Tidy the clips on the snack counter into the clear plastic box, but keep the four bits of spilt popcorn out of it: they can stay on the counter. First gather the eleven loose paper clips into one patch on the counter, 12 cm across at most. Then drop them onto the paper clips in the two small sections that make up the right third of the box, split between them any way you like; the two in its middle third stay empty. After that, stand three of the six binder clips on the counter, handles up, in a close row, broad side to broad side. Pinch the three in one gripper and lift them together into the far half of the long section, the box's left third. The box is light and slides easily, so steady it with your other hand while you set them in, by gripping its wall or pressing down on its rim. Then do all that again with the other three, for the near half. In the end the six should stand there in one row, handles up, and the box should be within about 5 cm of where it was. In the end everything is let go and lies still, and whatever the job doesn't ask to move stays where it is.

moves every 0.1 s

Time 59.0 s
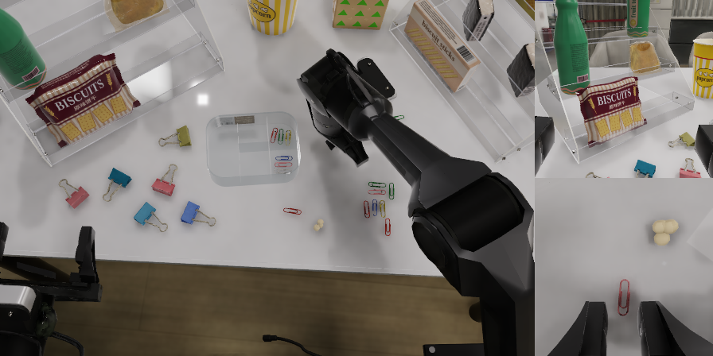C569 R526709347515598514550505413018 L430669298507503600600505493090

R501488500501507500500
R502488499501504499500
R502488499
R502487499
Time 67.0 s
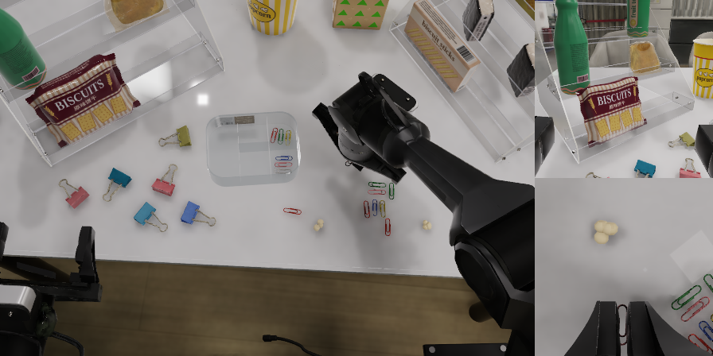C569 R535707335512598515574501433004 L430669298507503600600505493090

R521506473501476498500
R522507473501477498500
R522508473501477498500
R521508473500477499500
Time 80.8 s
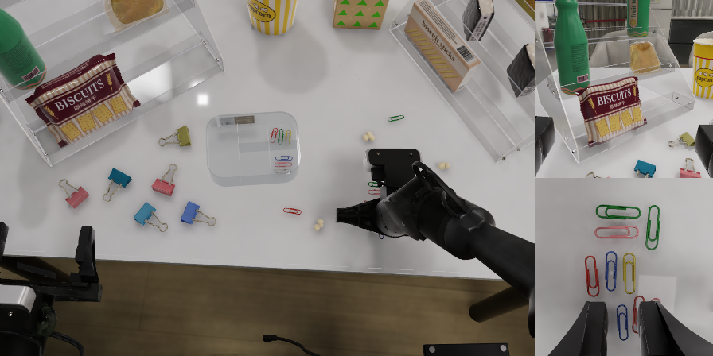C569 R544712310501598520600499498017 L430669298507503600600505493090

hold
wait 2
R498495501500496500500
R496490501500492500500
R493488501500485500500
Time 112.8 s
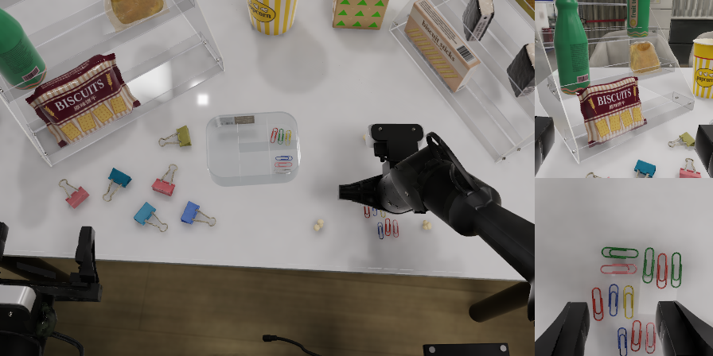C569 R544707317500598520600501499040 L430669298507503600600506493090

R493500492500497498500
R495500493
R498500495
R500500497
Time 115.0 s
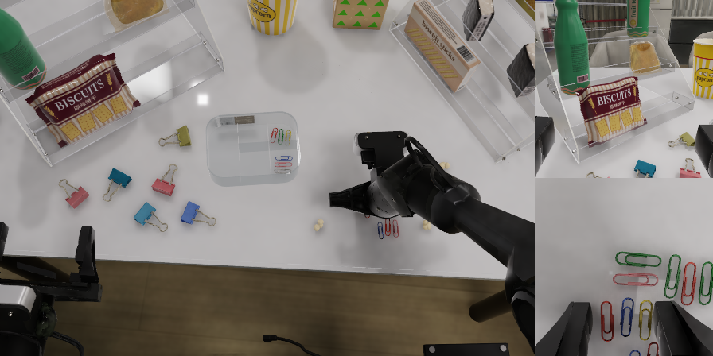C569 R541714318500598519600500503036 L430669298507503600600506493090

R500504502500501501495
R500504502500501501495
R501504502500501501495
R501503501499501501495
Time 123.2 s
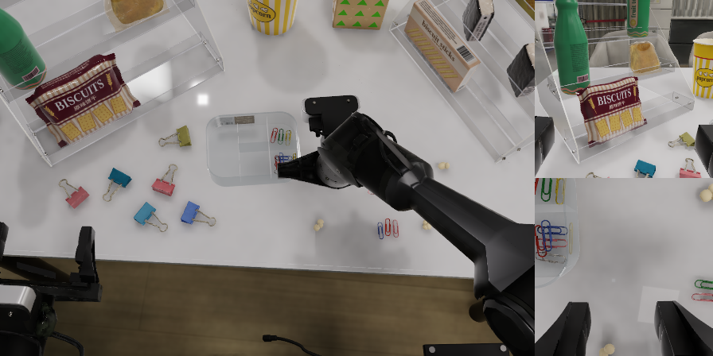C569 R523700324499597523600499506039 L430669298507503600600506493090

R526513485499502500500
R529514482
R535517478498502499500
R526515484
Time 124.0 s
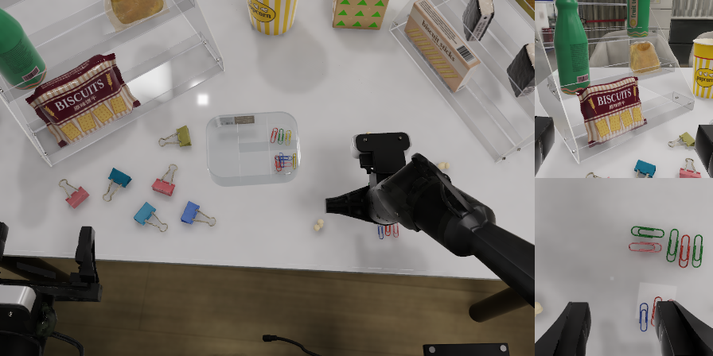C569 R539703312499597523600500504039 L430669298507503600600506493090

R517513489
R511511494
R510511495497501499500
R510512495497501499500
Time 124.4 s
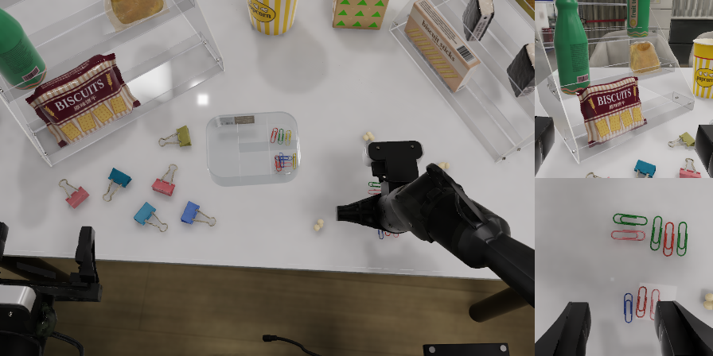C569 R543704310499597524600501503039 L430669298507503600600506493090

R510512493497501499500
R509512493497501499500
R509512493496502499500
R509513493496502499500
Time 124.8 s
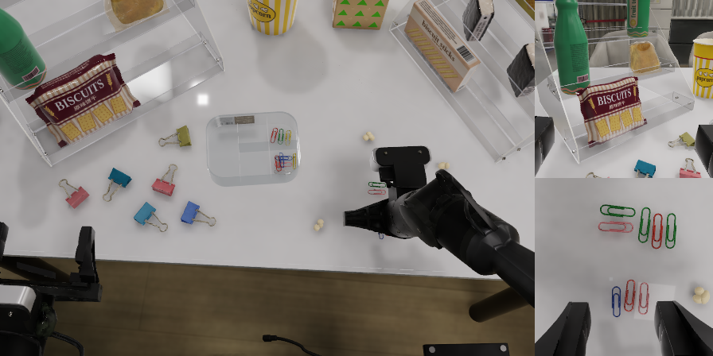C569 R545704309499597524600500503039 L430669298507503600600506493090

R507512494496502499500
R505511496497502499500
R503510497497502500500
R502510497497502500500
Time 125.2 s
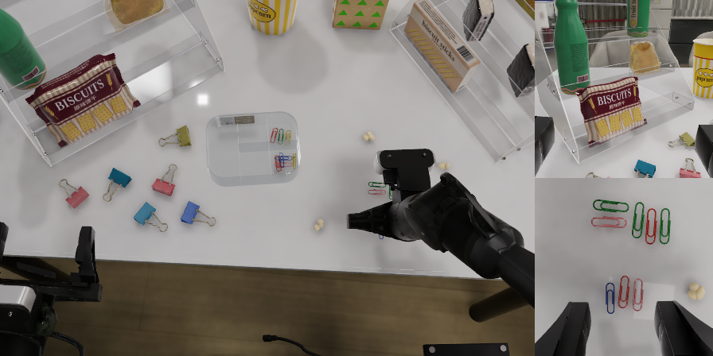C569 R546705308499597524600500503039 L430669298507503600600506493090

R502511498496501499500
R502511497496501499500
R501510498496501499500
R501507498
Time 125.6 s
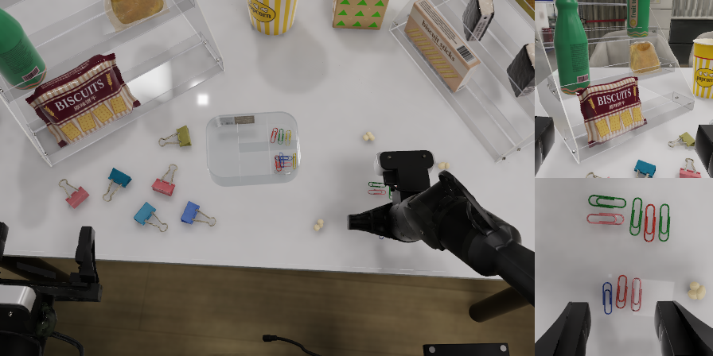C569 R547706307500598522600500502039 L430669298507503600600506493090

R500504499
hold
hold
hold
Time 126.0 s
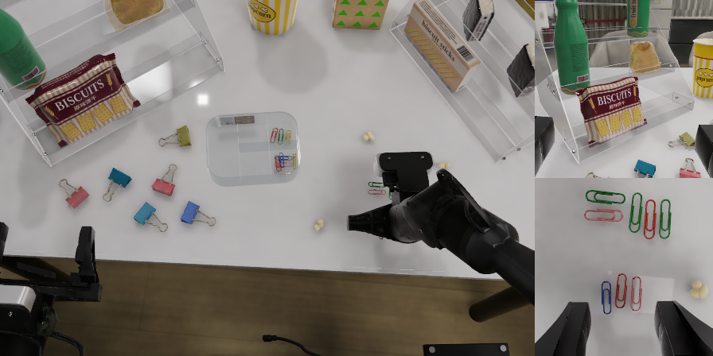C569 R547707307500598521600500502039 L430669298507503600600506493090

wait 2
R499505505
R498511509500501501500
R498514510
R498514510500500501500
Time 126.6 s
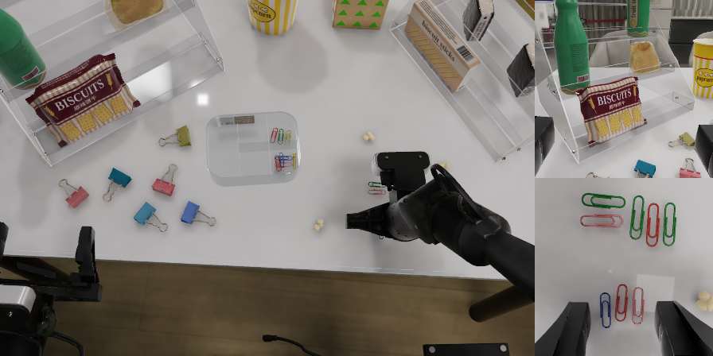C569 R547711309500598520600500501039 L430669298507503600600506493090

R498511507
R499509504
R499506503
R499504502
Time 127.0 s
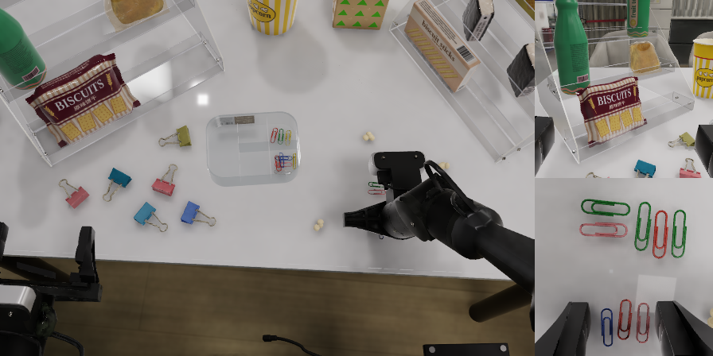C569 R546714310499598519600500502039 L430669298507503600600506493090

R500503501501501501495
R501503500500501500495
R501503500500500500495
R500503499500500500495
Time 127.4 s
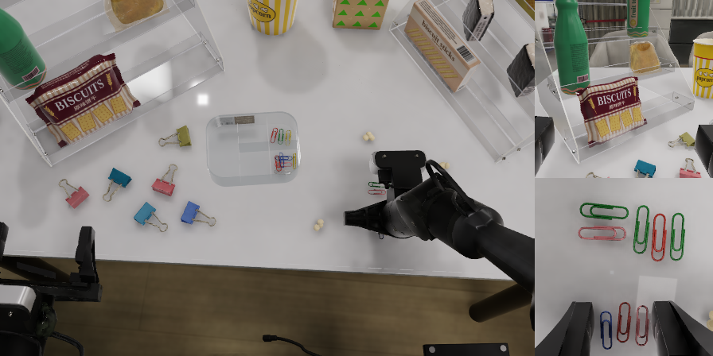C569 R546714310499598520600501501034 L430669298507503600600506493090

R500503499500500500495
R499503499500500500495
R500503498500500500495
R500503498500500500495
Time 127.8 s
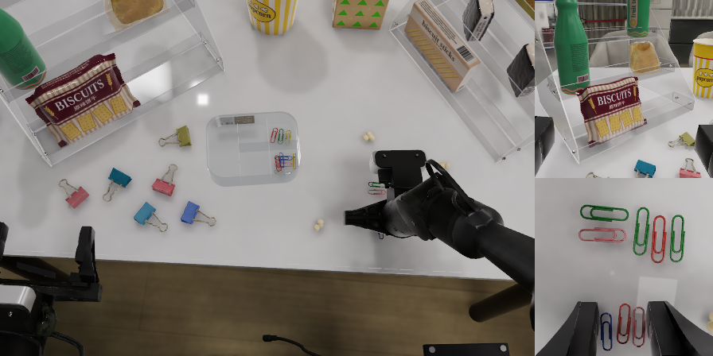C569 R546714311499598520600501501027 L430669298507503600600506493090

R500503498500500500495
R500503498500500500495
R500503498499500500495
R500503498499500500495
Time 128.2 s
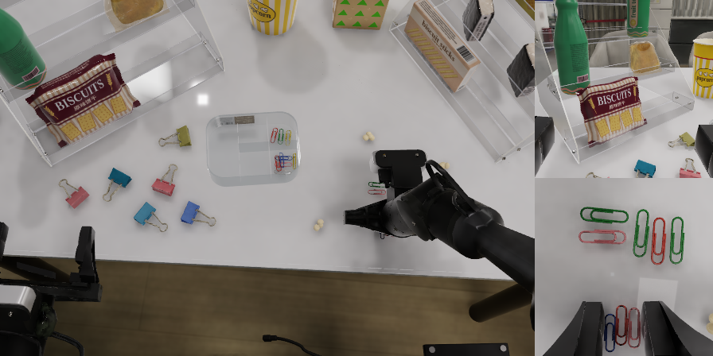C569 R546714311499598521600501501021 L430669298507503600600506493090

R500503498499500500495
R500503497499500500495
R500503497499500500495
R500503498499500500495
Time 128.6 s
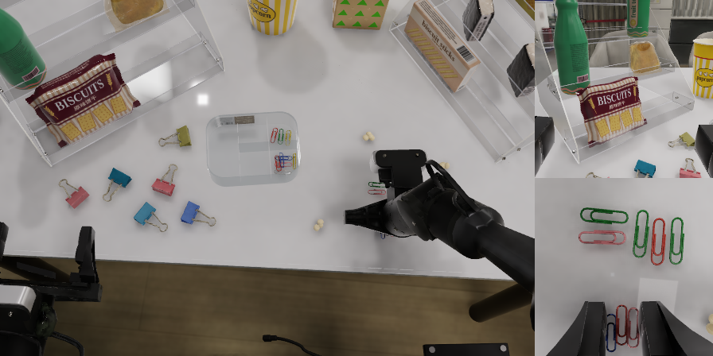C569 R546714311499598521600501501019 L430669298507503600600506493090

R500503498499500500508
R501492497
R501481497
R501482497
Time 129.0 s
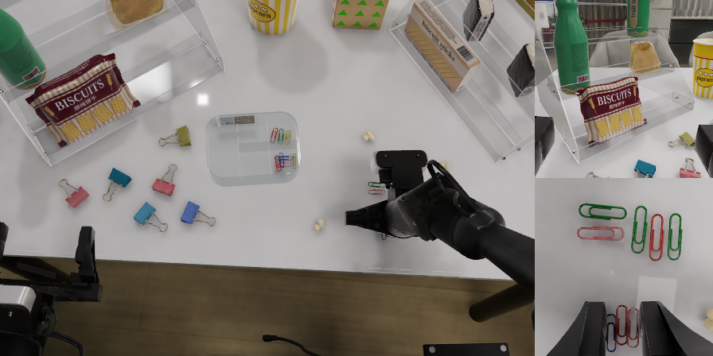C569 R547713310499598520600501501019 L430669298507503600600506493090

R500484499
R499488501
R499490502
R499493502
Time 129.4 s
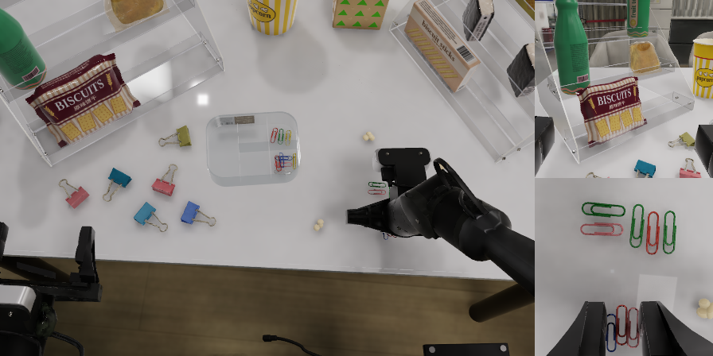C569 R547710310499598520600501501019 L430669298507503600600506493090

R499496501
R499498501
hold
hold
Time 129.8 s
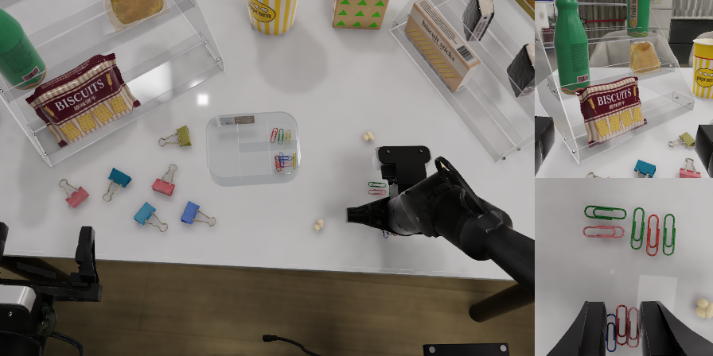C569 R546710310499598520600501501019 L430669298507503600600506493090

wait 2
R499492501
R497484502501500499500
R487475511502499499500
R478471518503499500500
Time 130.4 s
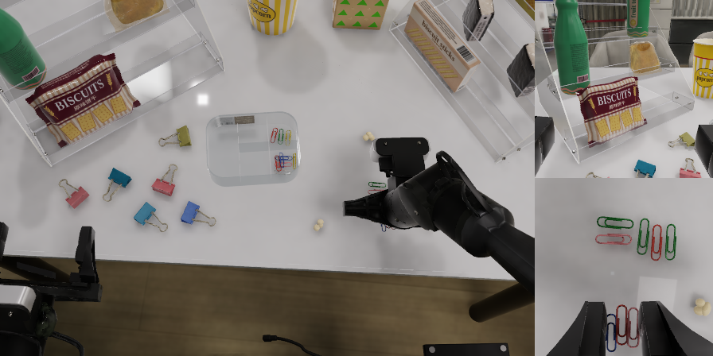C569 R544704312499598521600501502019 L430669298507503600600506493090

R472475525503499500500
R471482526503499499500
R473488524
R473489525502499498500
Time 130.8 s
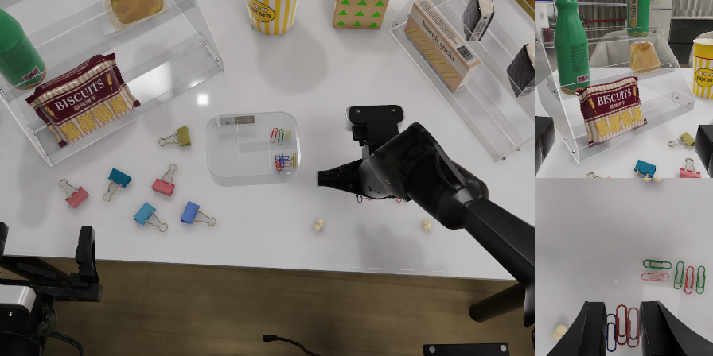C569 R535698320498597524600502503019 L430669298507503600600506493090

R472488527503499498500
R472489526503499498500
R472488527504499498500
R472487528504499499500
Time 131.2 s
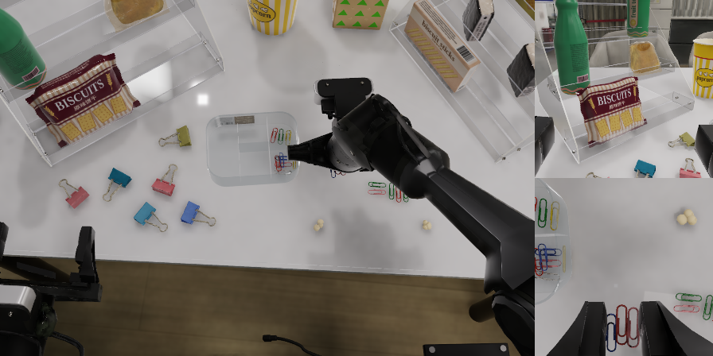C569 R524694330498597526600501504019 L430669298507503600600506493090

R473486527504499499500
R472484528504499499500
R471483528504499499500
R472482527504499499500
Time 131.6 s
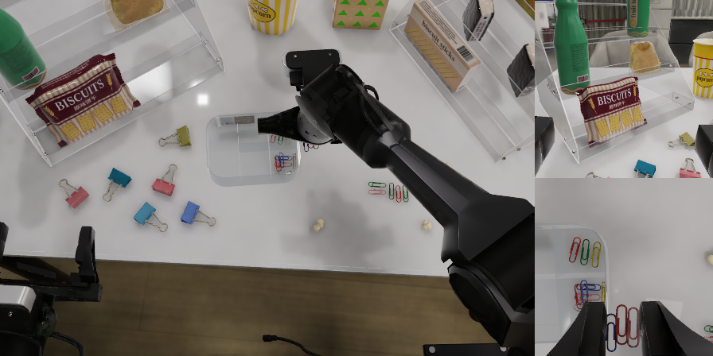C569 R514692340498596528600500506019 L430669298507503600600506493090

R473481527505499499500
R472480528506499499500
R478481523506499499500
R489484514505499499500
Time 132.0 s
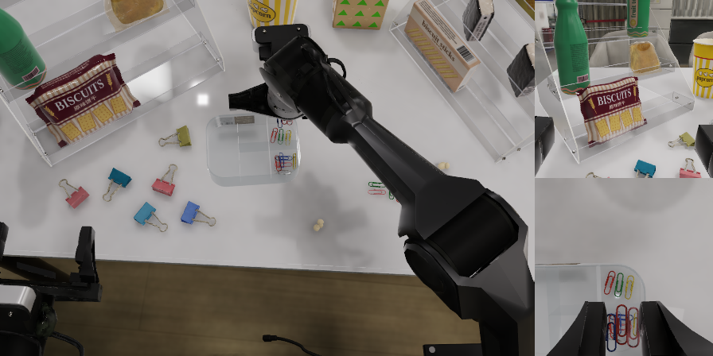C569 R505690348499596529600499507019 L430669298507503600600506493090

R498486507504499499500
R502486504504500500500
R502485504504500500500
R502485504505500500500
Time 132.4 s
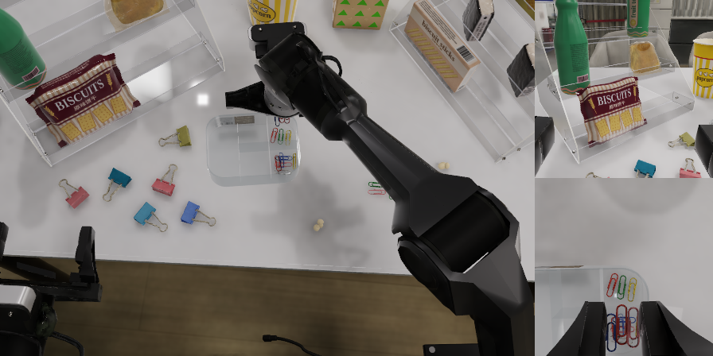C569 R505690348499596529600499507019 L430669298507503600600506493090

R502485504505499500500
R501499503502500500500
R500510502499500501500
R499516501
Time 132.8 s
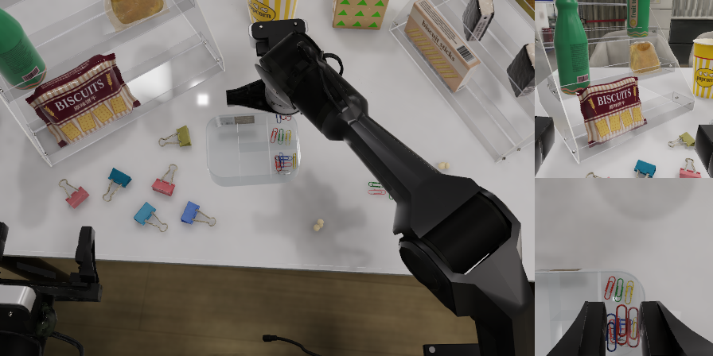C569 R505689349500595530600498507019 L430669298507503600600506493090

R500521501497500500500
R499522500497500501500
R499520501497500501500
R500517501497500501500
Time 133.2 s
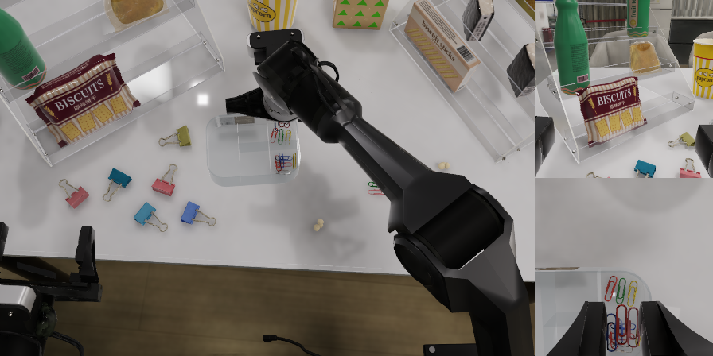C569 R505695349500596528600498508019 L430669298507503600600506493090

R501513502
R501512501
R501511501498500501500
R501512501497501501500
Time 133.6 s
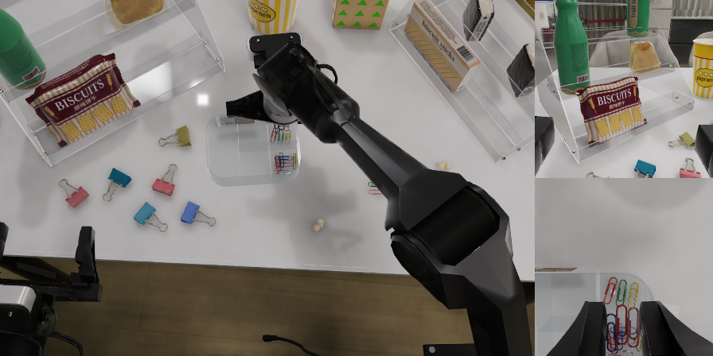C569 R505698349500596526600497508019 L430669298507503600600506493090

R501513501497501501500
R501510501
R500506501
R500503501
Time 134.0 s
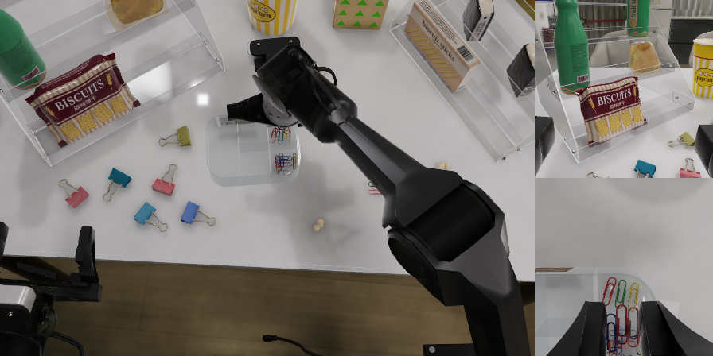C569 R505700349501597525600497508019 L430669298507503600600506493090

R500503501
R501503501
R501503501
R501503501
R501502500
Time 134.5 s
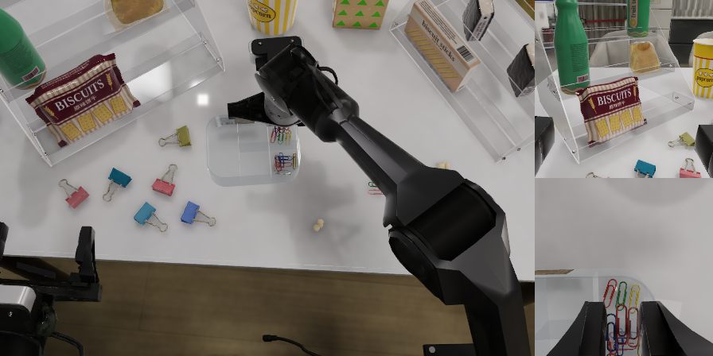C569 R505700349500597525600498507019 L430669298507503600600506493090

hold
hold
hold
hold
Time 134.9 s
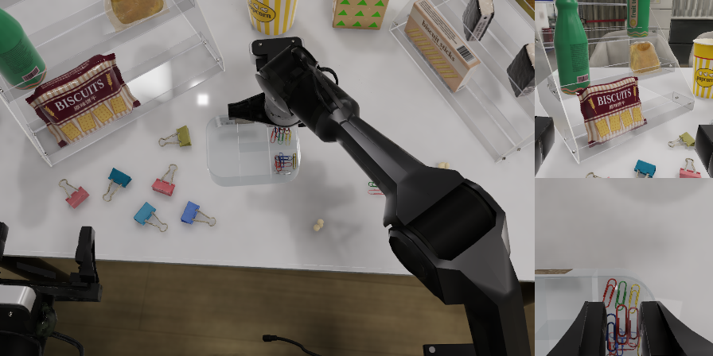C569 R505701349500597524600499507019 L430669298507503600600506493090

R500500500500500500514
R500500500500500500511
R500500500500500500505
hold
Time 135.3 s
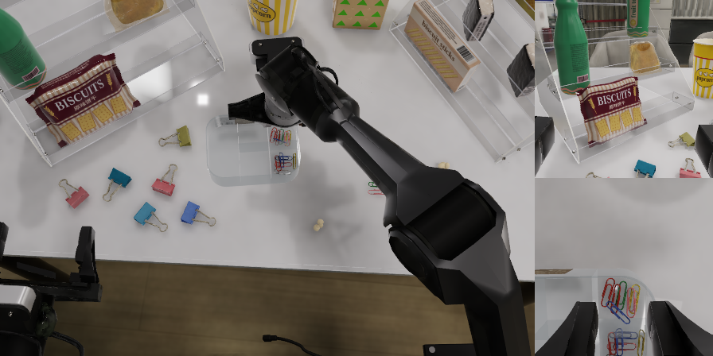C569 R505701349500597524600499507029 L430669298507503600600506493090

hold
hold
R503495498500496500500
R506490497500492500500
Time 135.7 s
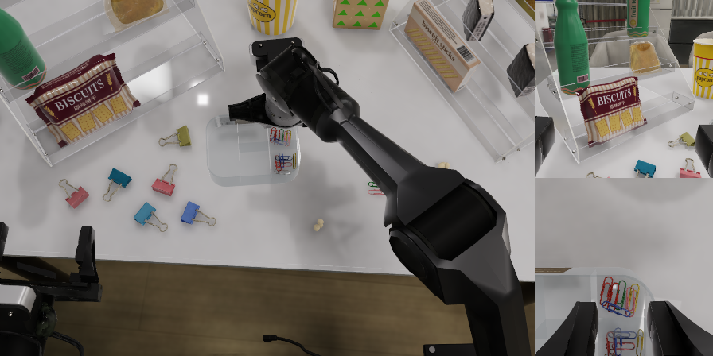C569 R506701348499597523600498510029 L430669298507503600600506493090

R511490494500484500500
R514490492501479500500
R519494489501476500500
R522498488500475499500
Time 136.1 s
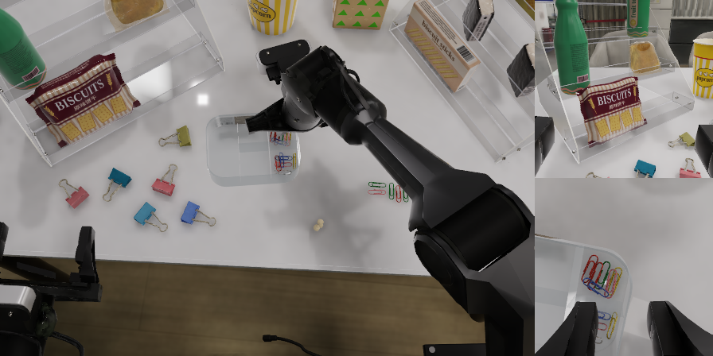C569 R511699345495597522595498531029 L430669298507503600600506493090

R524502486500475499500
R525504485500475500500
R525506484500475500500
R525506484500475500500
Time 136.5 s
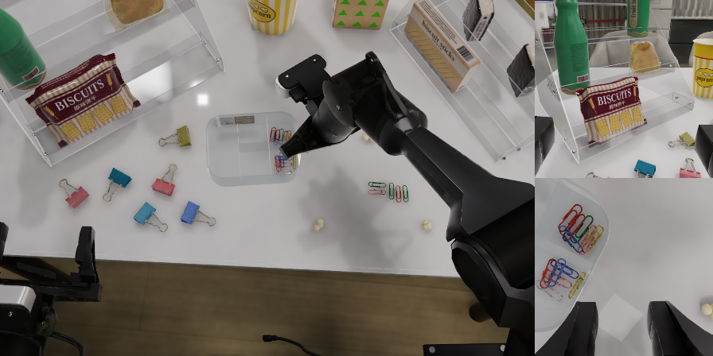C569 R521700340490598519582497557029 L430669298507503600600506493090

R524507484500475500500
R524508484500475500500
R524509484500476500500
R524510483499476500500
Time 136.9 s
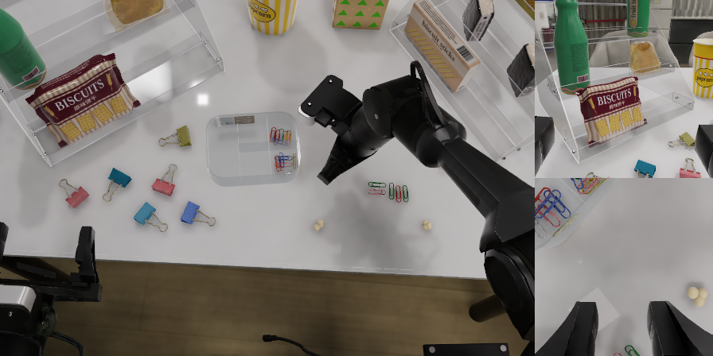C569 R530702334486598516563497578029 L430669298507503600600506493090

R524511483498476500500
R523511483498477500500
R515509487498483501500
R512508489498484501500
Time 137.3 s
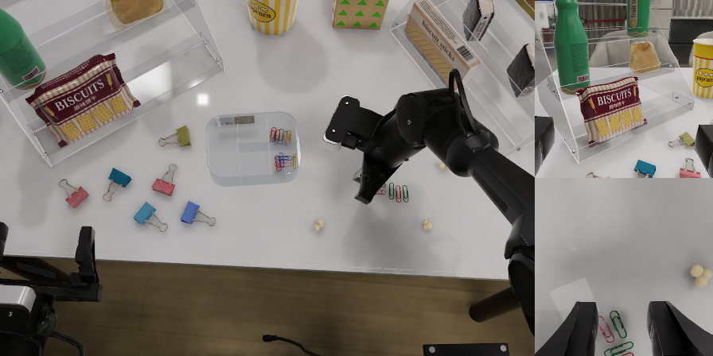C569 R538704330483598512544496590029 L430669298507503600600506493090

R510508489497485501500
R509508489497485501500
R507509489496486500500
R506508488496487500500
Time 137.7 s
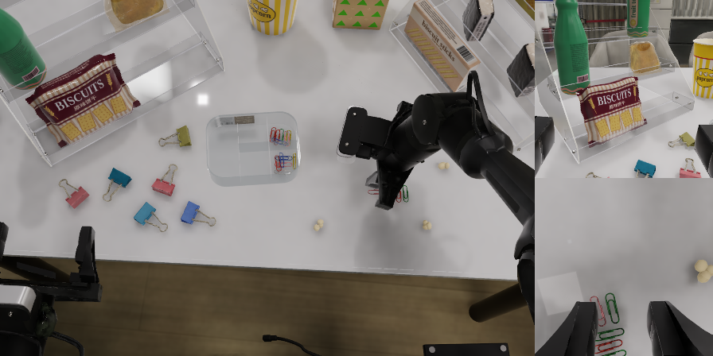C569 R542705329482598510526495596029 L430669298507503600600506493090

R505508488495487500500
R504508488495489501500
R503508488494487501500
R503508486494485500500
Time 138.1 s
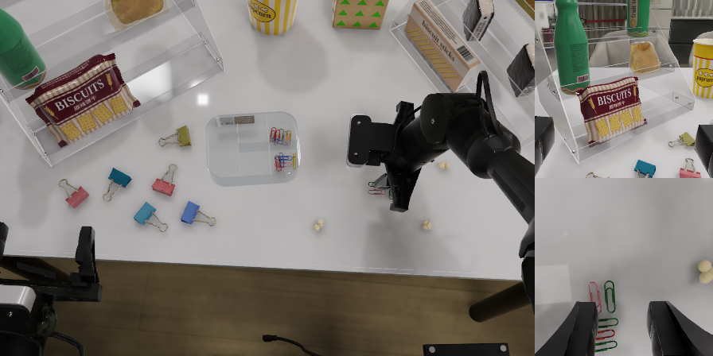C569 R544705328481598509511493599029 L430669298507503600600506493090

R503508486494486500500
R500508488493491500500
R499507489493496501500
R497507490493499501500
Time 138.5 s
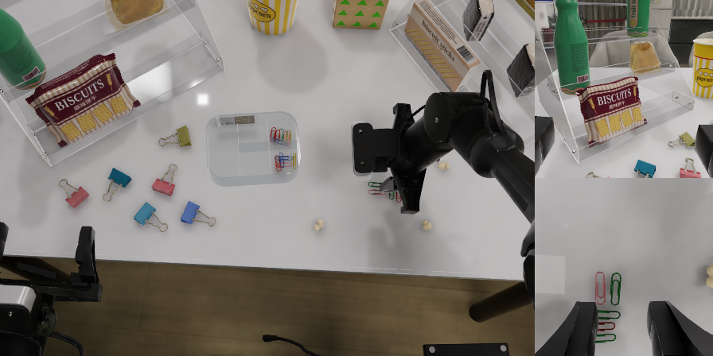C569 R546705327481598507500493600029 L430669298507503600600506493090

R497507491493500501500
R497507491493501501500
R497507491494501501500
R497506493495501501500
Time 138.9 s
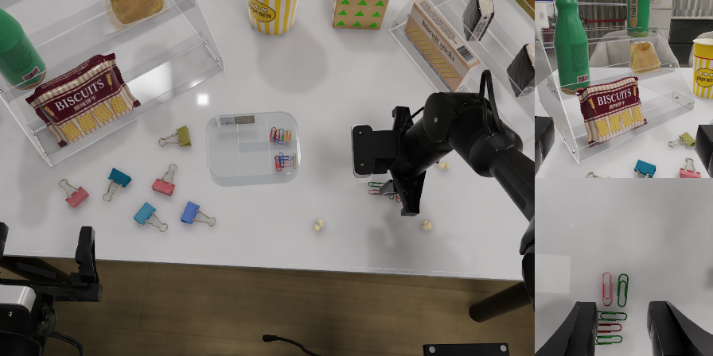C569 R545706326481598504500496600029 L430669298507503600600506493090

R497504496497501501500
R498503497
R499501498
hold
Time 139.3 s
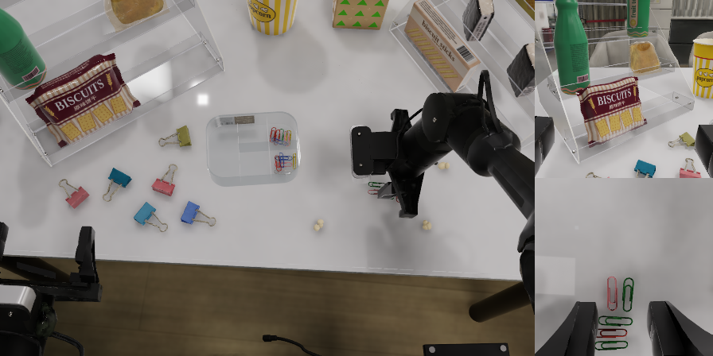C569 R545707325480598502501498600029 L430669298507503600600506493090

hold
R495506499498500500500
R491513499
R491517499497500500500
R491516500
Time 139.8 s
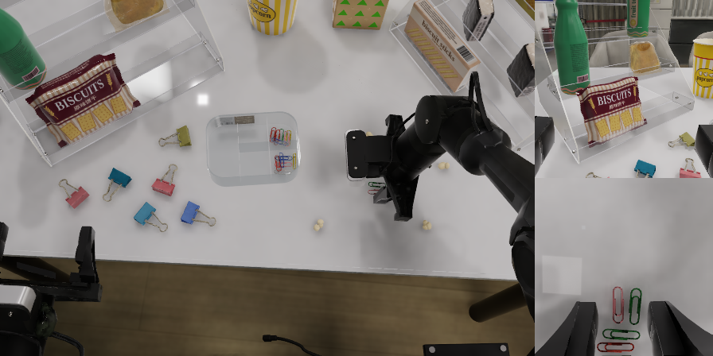C569 R543711324480598498501502600029 L430669298507503600600506493090

R494513502
R496511503
R498509502
R498508501
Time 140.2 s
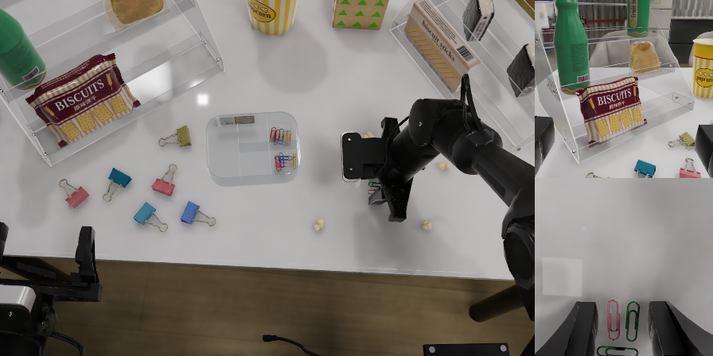C569 R543714325480598498502502600029 L430669298507503600600506493090

R499505500500499499495
R499504500500499499495
R499504499500499499495
R499504498500499499495
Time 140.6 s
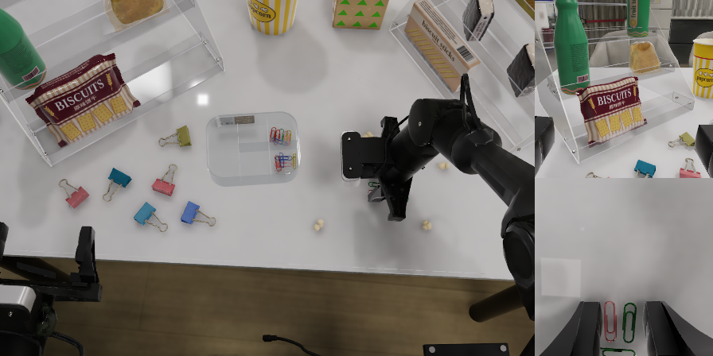C569 R542714326480598499502502600023 L430669298507503600600506493090

R499504498500499499495
R499504497499499499495
R500503497499499499495
R500503497499499500495
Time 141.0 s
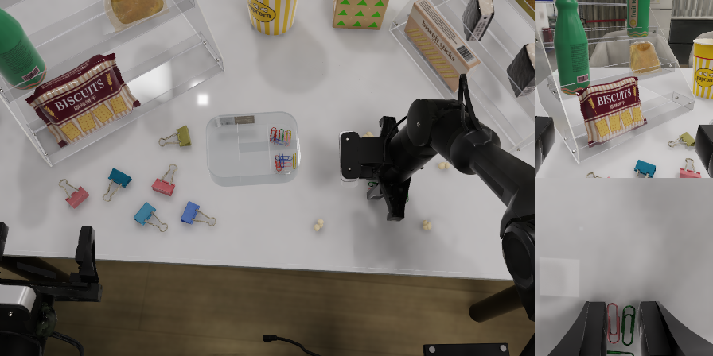C569 R542714326480598499501501600017 L430669298507503600600506493090

R501503497499500500495
R501503498499500500495
R501503498499500500495
R501503498499500500495
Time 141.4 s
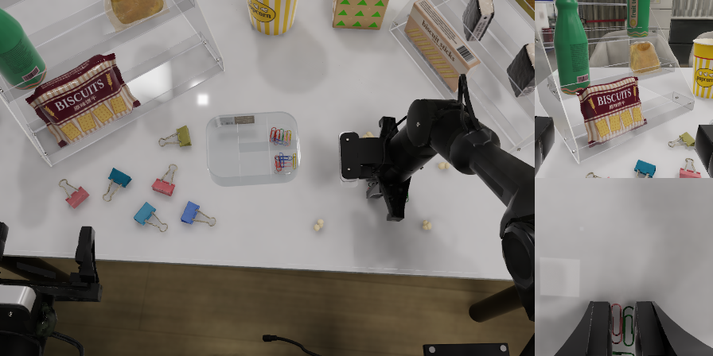C569 R542714326480598499501501600012 L430669298507503600600506493090

R501503498500500500495
R501503498500500500495
R501503498499500500495
R501492498499500499508
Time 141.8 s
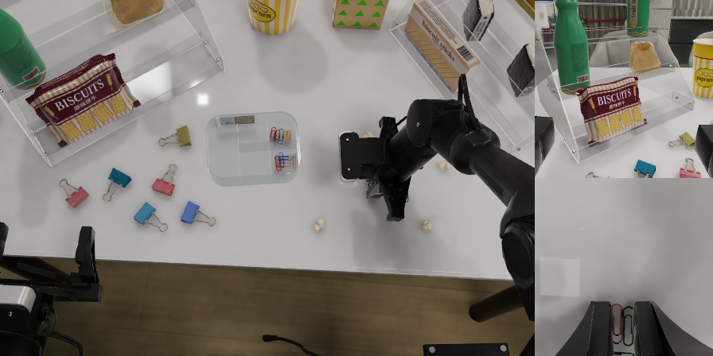C569 R542714326480598499501501600011 L430669298507503600600506493090

R501481498
R501482498
R501483501
R501486504
